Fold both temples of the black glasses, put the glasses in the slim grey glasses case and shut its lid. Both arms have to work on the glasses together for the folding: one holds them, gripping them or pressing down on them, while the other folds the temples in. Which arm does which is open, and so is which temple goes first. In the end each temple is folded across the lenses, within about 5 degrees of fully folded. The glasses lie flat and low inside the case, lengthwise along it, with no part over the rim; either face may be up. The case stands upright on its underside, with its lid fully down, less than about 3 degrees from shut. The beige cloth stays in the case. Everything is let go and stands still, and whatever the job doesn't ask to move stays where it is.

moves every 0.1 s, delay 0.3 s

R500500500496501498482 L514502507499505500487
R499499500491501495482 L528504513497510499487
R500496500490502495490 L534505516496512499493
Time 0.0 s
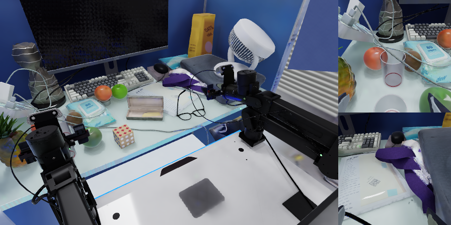C537 R544605440444525579583513554088 L416603363450523584586499551088

R500495501494502497500 L520502509498506499500
R500498500493502496482 L519499510499506500487
R500498500490502495482 L526498514499508500487
R500496501489503495490 L533497517498511499493
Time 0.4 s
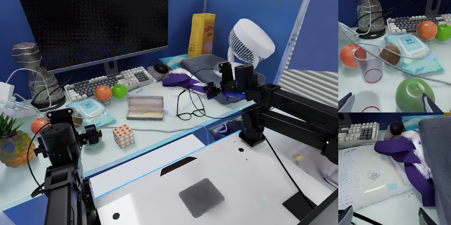C537 R544606440447537577585514552071 L428606369464528589593501537076

R500498500493502497500 L519494511500506499500
R500498500493502497482 L519494512501506499487
R500498500490502495482 L527497515500509499487
R500496500489502495490 L534497518500512499492
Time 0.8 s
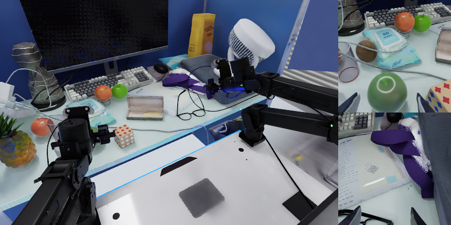C537 R544605440452549573586514548053 L438608374476533591597501525063

R500498500493502497500 L521493513502507499500
R500499499493502496482 L522493513502507499487
R500498499491502495482 L528497515500509499487
R500497500489503494490 L535498517499512498493
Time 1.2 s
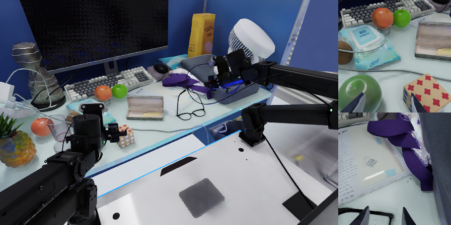C537 R544605440456560567588514545036 L449609378488537592599501512050

R501498500492502496500 L522495512501507498500
R501499499493502496482 L524496512502503498487
R501499499491502496482 L530499513502500499487
R500498500489502495494 L534499515502498499493
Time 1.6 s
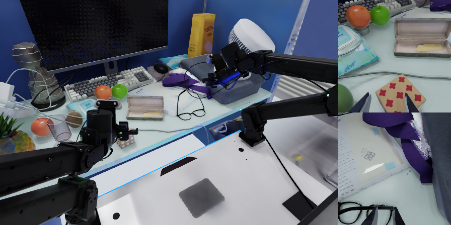C537 R543605440462570560590513542018 L459611383500540592600501500038

R500498499492502496500 L522495513503496498500
R500499498492502496500 L522497512503496498487
R500499498490502495500 L527501512502496498487
R500499499489502494500 L533502513502496498492
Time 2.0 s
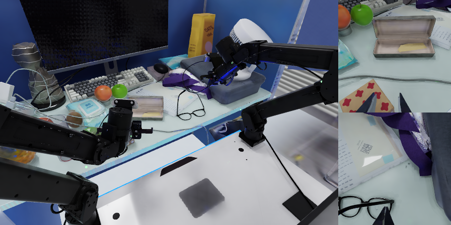C537 R543604440468579552592512538000 L471613387501541591600502498026

R500499498492501496500 L523499510502496498500
R500500497492502496500 L523500509502496498487
R500499498490502495500 L528503511502496499487
R500499498489502495500 L534505512501497499500
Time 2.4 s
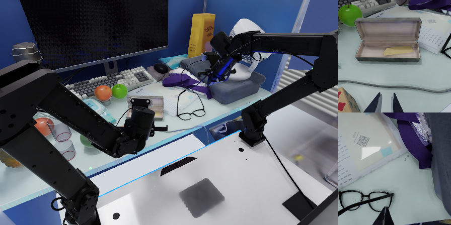C537 R543604440474586543593510535000 L482615391499541591600501501013

R500500497492501496500 L523502509501497499500
R500501497491502496500 L522503509501497499500
R500500498490502495500 L526506511500496500500
R500500498489502494500 L532507512500497500500
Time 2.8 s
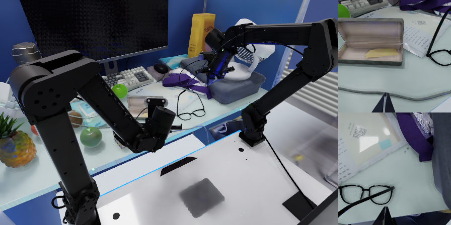C537 R543604440480592533594508533000 L494617395497540591600501503000

R501500497491502496500 L521505508500497500500
R501500496491502496500 L519506511500496500500
R500500496490502495500 L523507516500495501500
R500500497489502494500 L528509517499496501500
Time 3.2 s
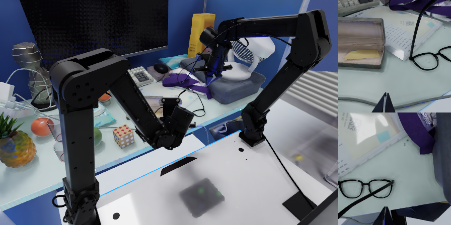C537 R542605440487596523595506530000 L505620399495541591600500505000

R501500496491502495500 L519507511499497501500
R501500496492502496500 L514506510
R501499496493502497500 L512504511500497501500
R501499497493501497500 L513504510
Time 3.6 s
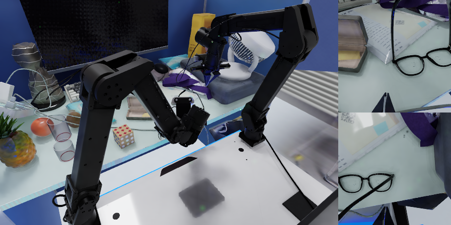C537 R541605440493599512596503528000 L514623405492542590600501509000

R501499497494501497500 L510503508500497500500
R502499497495501498500 L507502506
R502499496496501498500 L505501505
R501499497497501498500 L504501504
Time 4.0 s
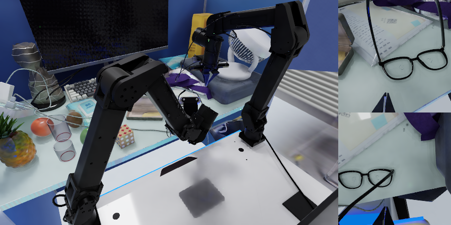C537 R541605440497600505597502526000 L520625409490542590599501511000

R501499497497501498500 L504501504
R501499497497501498500 L504500504501498501500
R502499497496500498500 L504500504
R501499498497500499500 L502500503
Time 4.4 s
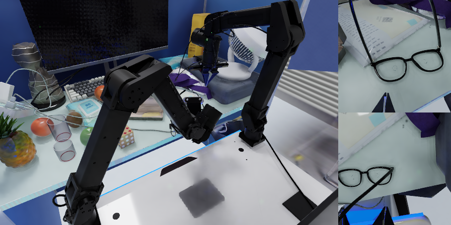C537 R541605440499600502597501525000 L523626411490542590599500511000

hold
L498498500
L498498500
L498497500
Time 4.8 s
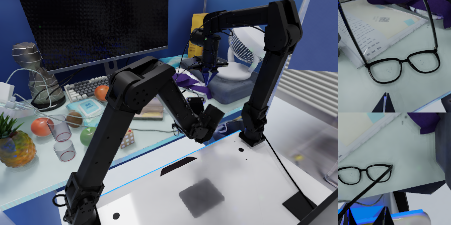C537 R541605439500600499597500525000 L524627412489542590599500512000

L499498500
hold
hold
hold
